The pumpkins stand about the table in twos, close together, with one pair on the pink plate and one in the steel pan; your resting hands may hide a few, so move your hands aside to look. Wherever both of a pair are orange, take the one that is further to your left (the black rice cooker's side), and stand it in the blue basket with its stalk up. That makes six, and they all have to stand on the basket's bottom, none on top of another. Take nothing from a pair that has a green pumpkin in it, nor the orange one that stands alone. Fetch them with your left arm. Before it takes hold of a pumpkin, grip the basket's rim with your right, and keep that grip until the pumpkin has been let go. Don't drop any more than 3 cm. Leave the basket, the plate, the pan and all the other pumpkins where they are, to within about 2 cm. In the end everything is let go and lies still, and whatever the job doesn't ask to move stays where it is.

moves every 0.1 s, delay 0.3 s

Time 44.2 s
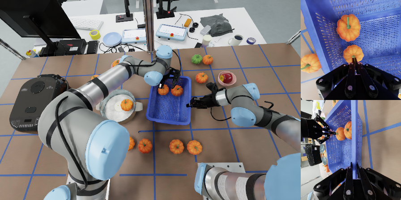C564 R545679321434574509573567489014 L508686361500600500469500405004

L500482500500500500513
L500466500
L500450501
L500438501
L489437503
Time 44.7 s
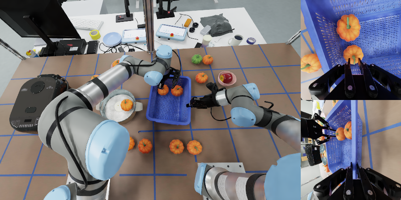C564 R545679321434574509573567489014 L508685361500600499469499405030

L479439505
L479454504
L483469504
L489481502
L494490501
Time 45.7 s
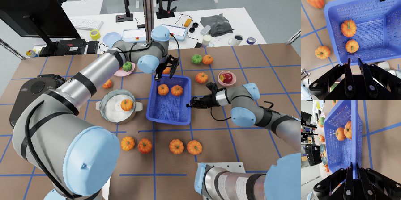C564 R545679321434574509573567489014 L503664362500600500469500405030

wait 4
L492502505
L467504519
L428507539500498500500
L382511558
L394510550
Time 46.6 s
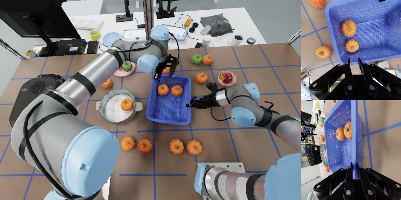C564 R545679321434574509573567489014 L501663363500600500469500405030

L360512557500497500500
L392509540
L356512543500497500500
L388509531
L351511531500497500500
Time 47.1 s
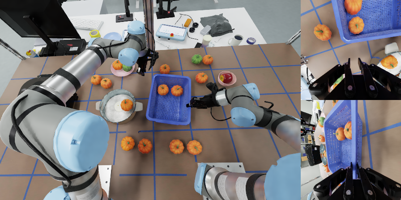C564 R545679321434574509573567489014 L469666379500600500471500404030

L385509521
L352511518500497500500
L387509511
L362510505500497500500
L396508501
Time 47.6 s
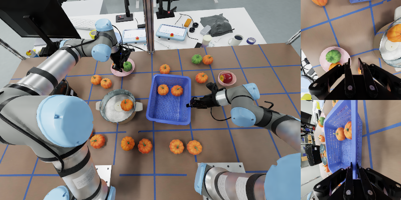C564 R545679321434574509573567489014 L431668388500600500474500404030

L381508495
L384508491500498500500
L399507489
L427506491
L455504493
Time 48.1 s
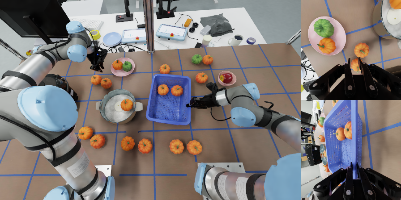C564 R545679321434574509573567489014 L394671390500600500476500403030

L476502496
L489501497
L495501498
L498501499
hold
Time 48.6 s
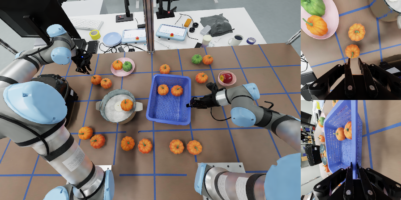C564 R545679321434574509573567489014 L376672387500600500477500403030

hold
L502500500
L502500500
L502500500
L502500501
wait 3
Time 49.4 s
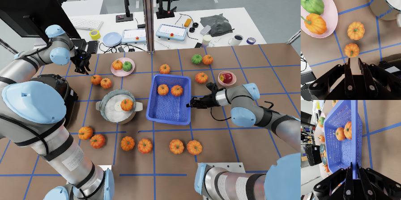C564 R545679321434574509573567489014 L376672387500600500477500403030

hold
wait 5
L500507501499506500500
L501512503499512500500
L501511503500512500500
L502514504500515500500
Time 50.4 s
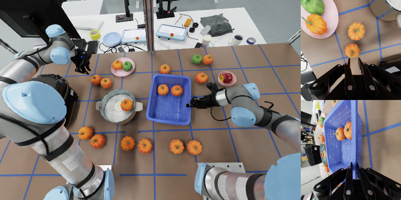C564 R545679321434574509573567489014 L376672387500600500477500403030

L502514504500516500500
L502515503500516500500
L502515503500516500500
L501515502500516500500
L501515502500515500500
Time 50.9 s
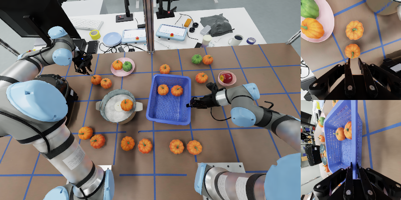C564 R545679321434574509573567489014 L376676388500600500464500407030

L501514501500514500500
L501513501500512500500
L501511500500510500500
L501510500500508500500
L501510500500506500500
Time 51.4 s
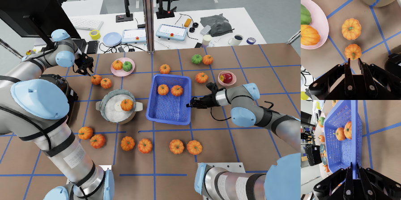C564 R545679321434574509573567489014 L376680389500600500449500414030

L501509500500505500500
L501508500500504500500
L501507499500504500500
L501506499
L501506499
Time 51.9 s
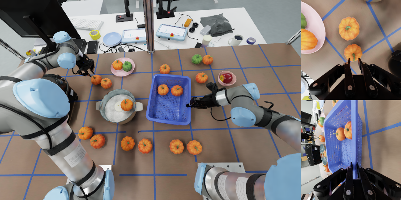C564 R545679321434574509573567489014 L376683389500600500443500418030

L501506499
L501505500
L501505500
L501505500
L501505500
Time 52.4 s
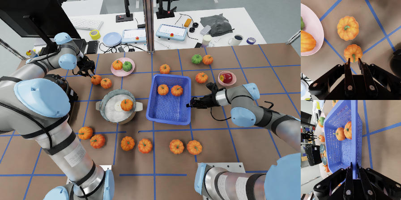C564 R545679321434574509573567489014 L376684389500600500441500419030

L501505499
L501505499
L501505499
L501505499
L501505500
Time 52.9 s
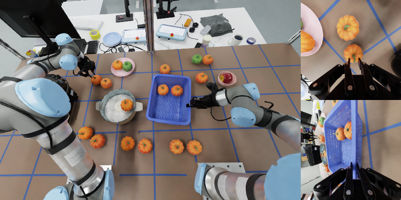C564 R545679321434574509573567489014 L376686389500600500441500419030

L501504500
L501503500
L501502500
hold
hold
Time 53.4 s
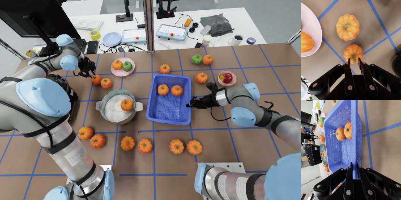C564 R545679321434574509573567489014 L376687389500600500441500420030

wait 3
L500500500500500500471
L500499500500500500471
L500499500500500500471
hold
L500499500500500500485
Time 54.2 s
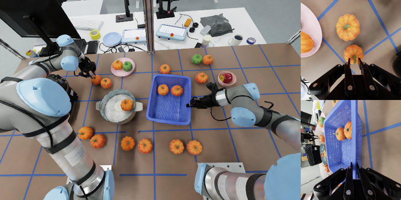C564 R545679321434574509573567489014 L377687389500600500441500420030

L500499500500500500495
L500481500
L500462500
L500444500
L501431500
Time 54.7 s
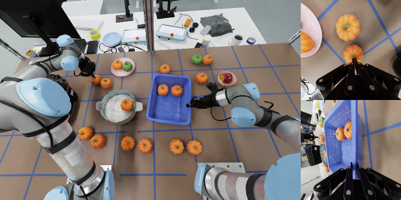C564 R545679321434574509573567489014 L377687389500600500441500420004

L511428496
L520428493
L532433488
L541438485
L534455487
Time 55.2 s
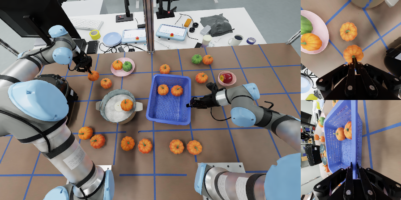C564 R545679321434574509573567489014 L378670389500600499441500420004

L525470491
L514482495
L507490498
L503495499
L501497500
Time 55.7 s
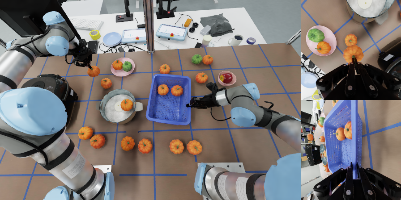C564 R545679321434574509573567489014 L388656385500600500441500420004

hold
hold
hold
hold
hold
